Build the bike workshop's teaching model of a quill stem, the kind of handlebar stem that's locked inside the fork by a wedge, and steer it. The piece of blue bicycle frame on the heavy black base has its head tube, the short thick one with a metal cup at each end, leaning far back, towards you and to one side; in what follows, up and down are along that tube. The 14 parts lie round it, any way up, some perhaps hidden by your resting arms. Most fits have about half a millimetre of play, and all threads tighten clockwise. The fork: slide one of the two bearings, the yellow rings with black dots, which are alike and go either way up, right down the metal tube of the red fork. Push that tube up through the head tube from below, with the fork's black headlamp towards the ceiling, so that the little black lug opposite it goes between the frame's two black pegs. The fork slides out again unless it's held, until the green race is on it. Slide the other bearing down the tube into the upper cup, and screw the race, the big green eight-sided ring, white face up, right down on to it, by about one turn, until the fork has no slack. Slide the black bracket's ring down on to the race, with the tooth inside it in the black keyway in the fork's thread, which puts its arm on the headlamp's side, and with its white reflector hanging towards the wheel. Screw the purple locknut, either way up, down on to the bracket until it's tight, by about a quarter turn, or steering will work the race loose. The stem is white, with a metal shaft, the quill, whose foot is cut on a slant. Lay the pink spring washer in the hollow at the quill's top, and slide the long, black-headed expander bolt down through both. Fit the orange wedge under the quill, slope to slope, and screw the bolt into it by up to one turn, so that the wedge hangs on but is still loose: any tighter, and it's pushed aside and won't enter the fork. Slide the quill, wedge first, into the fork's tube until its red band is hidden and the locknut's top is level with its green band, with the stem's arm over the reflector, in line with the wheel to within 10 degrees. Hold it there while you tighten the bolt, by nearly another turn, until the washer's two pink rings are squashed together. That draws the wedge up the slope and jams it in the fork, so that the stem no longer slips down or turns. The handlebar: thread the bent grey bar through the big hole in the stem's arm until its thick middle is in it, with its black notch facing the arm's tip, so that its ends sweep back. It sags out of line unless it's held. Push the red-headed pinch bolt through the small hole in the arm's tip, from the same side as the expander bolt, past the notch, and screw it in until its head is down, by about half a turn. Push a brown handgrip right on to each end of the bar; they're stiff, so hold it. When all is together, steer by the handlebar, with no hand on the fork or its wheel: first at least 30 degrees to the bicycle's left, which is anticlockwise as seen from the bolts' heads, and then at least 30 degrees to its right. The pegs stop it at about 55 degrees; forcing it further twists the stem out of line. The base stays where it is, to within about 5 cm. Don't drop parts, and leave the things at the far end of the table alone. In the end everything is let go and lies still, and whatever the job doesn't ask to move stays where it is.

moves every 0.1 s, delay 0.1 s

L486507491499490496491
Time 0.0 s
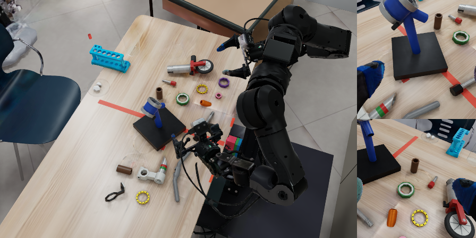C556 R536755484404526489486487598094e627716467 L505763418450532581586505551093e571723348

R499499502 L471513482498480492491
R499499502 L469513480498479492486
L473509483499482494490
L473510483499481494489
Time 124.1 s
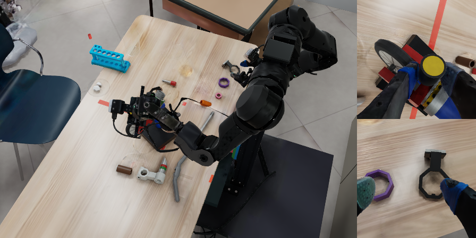C556 R558796511430548554561501579068e620725468 L460768435467583544513457589023e521738383

R508503509502504501500
R507503508502504501500
R506503507501504501500
R506502507501504501500
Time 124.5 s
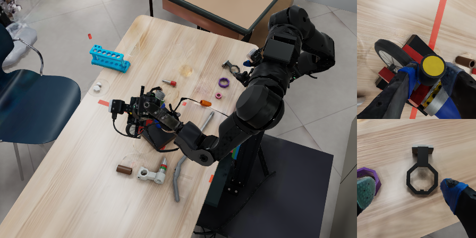C556 R561798513433546558565500576068e619727468 L460768435467583544513457589023e521738383

R506502507501503501500
R505502506501503501500
R504501505501503501500
R501499503
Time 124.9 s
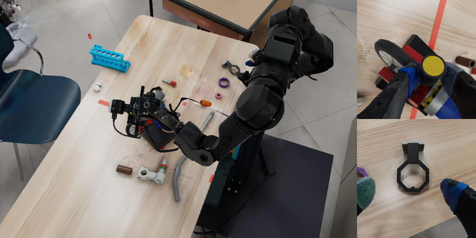C556 R563799515434546560568500574068e618728467 L460768435467583544513457589023e521738383

R500499503
R500499503
R500499502
R500498502
L500499500
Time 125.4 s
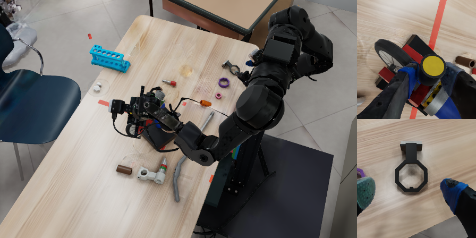C556 R563799515435545561568500573068e618728467 L460768435467583544513457589023e521738383

hold
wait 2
R496506504
R493511507
R492512508501500500500
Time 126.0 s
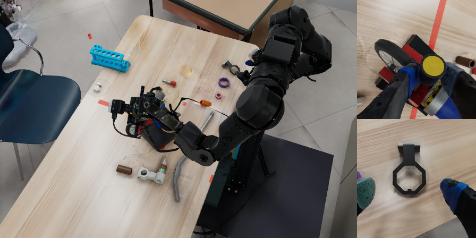C556 R562800517435544562569501572068e617729467 L460768435467583544513457590023e521738383

R495509504
R496508502
R496508501 L500500500
R495507501
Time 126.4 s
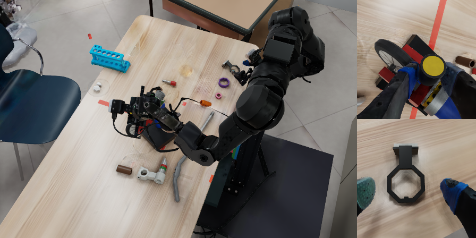C556 R561803520436544563570500572068e613733469 L460768435467583544513457590023e521738383

R495507501
R496505500
R497505500
R497506501 L500501500
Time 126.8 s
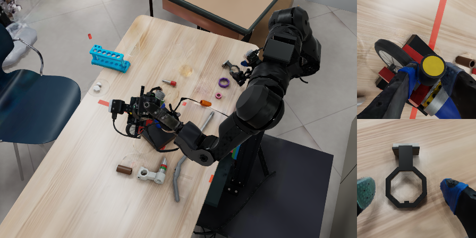C556 R559805521436544563570500572068e610734470 L460768435467583544513457590023e521738383

R497505500 L499501500
R498503499
R499502498500499499460 L500501500
R499501498500499499460
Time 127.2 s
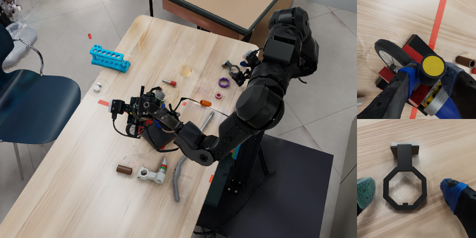C556 R559806521436544563570500572053e609735470 L460769435467583544513457590023e521738383

R499501498500499500460 L500500500
R499501497500499500460
R499501498500499500460
R499501499499499500460
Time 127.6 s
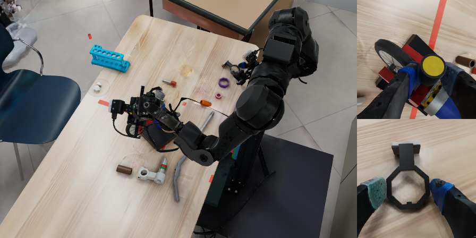C556 R558806521435544562569500572045e610734470 L460769435467583544513457590023e521738383

hold
L500499500
L501499501
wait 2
R499484498
R497468496500499500490 L500499500
R488465490501494504490 L500500500
R480472485500490506490
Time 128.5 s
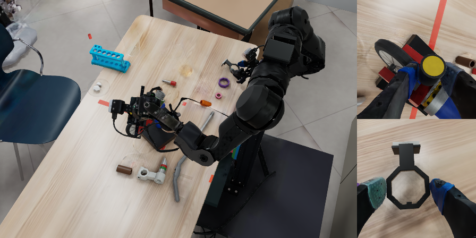C556 R557800518433545559567501574045e614731470 L460768435467583544512457590023e521738383

R477478481499489506490 L499500500
R476479479499488506490 L499500500
R477481478499488506490 L499501499
R476481479499489507490
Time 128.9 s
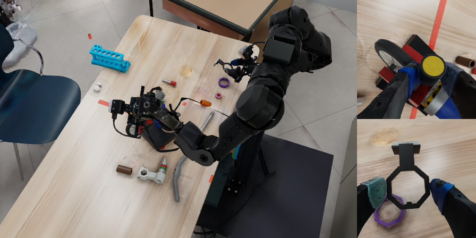C556 R547792510422540547554508584045e618728471 L460768435467583544512457590023e521738383

R476481478499489506490
R476480478499488506490
R476480478499488507490
R476480479499489506490
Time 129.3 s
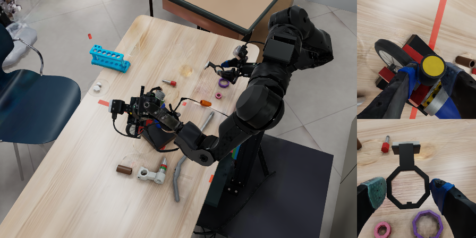C556 R538785501412534532539514591045e618727473 L460768435467583544513457589023e521738383

R476480478499489506490 L500500500
R474478479499488508490
R474479479499488507490
R474479479499489507490
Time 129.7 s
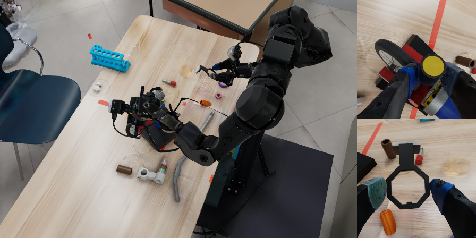C556 R527778490405528514520520596045e616727475 L460769435467583545513457589023e521738383

R474478479499489507490 L501499500
R475479479499489507490
R475479479499488507490e490508502
R475479478499488507490
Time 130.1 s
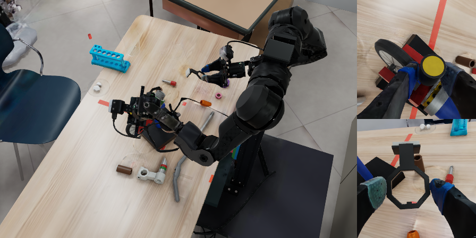C556 R519771482402521499504523597045e613729478 L460768435467583544513457589023e521738383

R475478480498490508490
R474478479498490508490
R475479479498489507490 L500500501
R475479478498489507490
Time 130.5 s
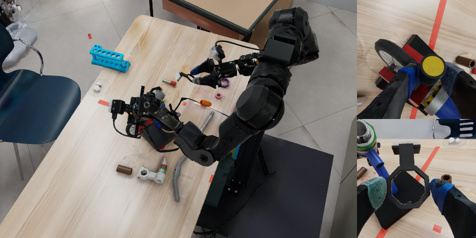C556 R508764471403512479483525595045e607733479 L460768435467583544513457590023e521738383

R475479479498489507490
R475480479498489507490
R476481481498490507490
R479483482498492506490 L500500500
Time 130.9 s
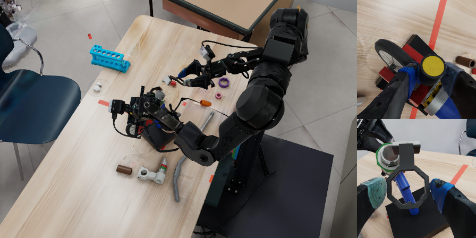C556 R499757463407504465467525591045e599736481 L460768435467583544513457590023e521738383

R482486486498493505490 L499500499
R485488489498494504490
R489491494499497503490
R491497494e489499507 L500500500
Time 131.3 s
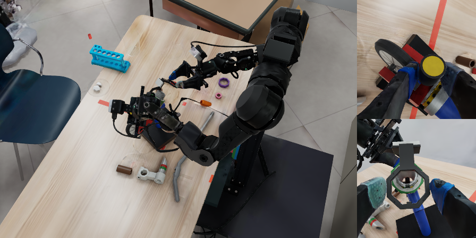C556 R493751456411497455455525586045e591739481 L460768435467583544513457590023e521738383

R492502495499499501490e489499507
R493502496 L500500500
R493500499 L501500501
R494499497499500502490
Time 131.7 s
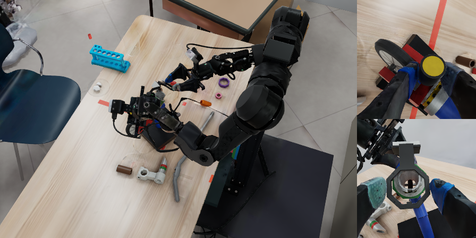C556 R490753454412498453454525585045e588739482 L460768435467583544513457590023e521738383

R494500497
R494500498e491499504
R495499498499500502490e493498506
R498499501 L500499500
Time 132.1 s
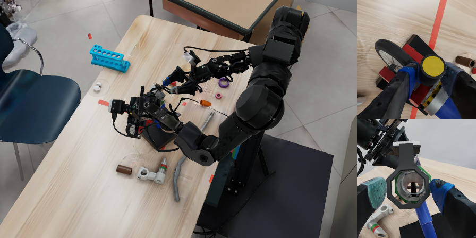C556 R488754451413496451452526584045e585739482 L460768435467583544513457590023e521738383

R499499504
R499498504
R499498503
R499498503 L500500500
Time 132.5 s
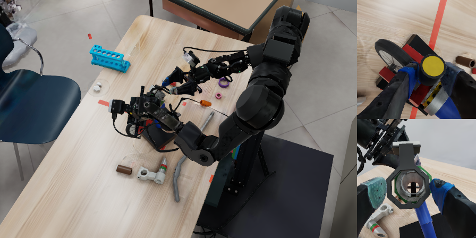C556 R488754451413496451452525584045e585739483 L460768435467583544513457590023e521738383

R500498502
R500499502 L500500500
L499501500
hold
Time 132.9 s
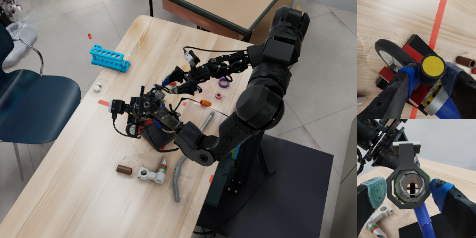C556 R488753452413495452452525584045e585739483 L460768435467583544513457590023e521738383

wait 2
R497500500499501499490
R494500500498502499490
R493500499498502499490 L500500500
R493502498
R494505497
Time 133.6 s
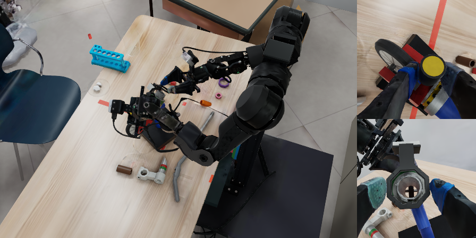C556 R486753452411495454454528585045e584740482 L460769435467583545513457589023e521738383

R496505496 L501499500
R498502496
R499500497e497499503 L501499501
hold
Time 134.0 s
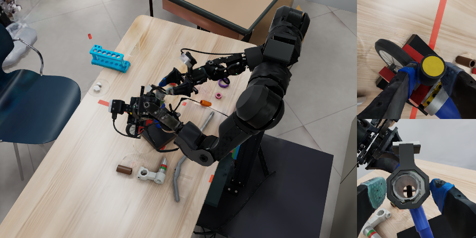C556 R485755452411495454455528585045e582740481 L460768435467583544513457590023e521738383

hold
hold
hold
R500502499
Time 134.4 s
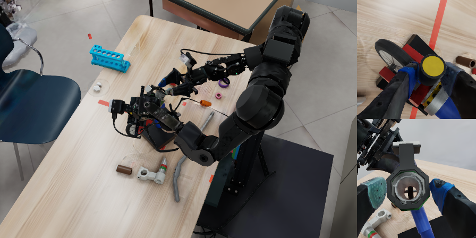C556 R485754451411495454455528585045e582740482 L460768435467583544512458590023e521738383

R500503499
R499503497 L500500500
R498503497
R497502496
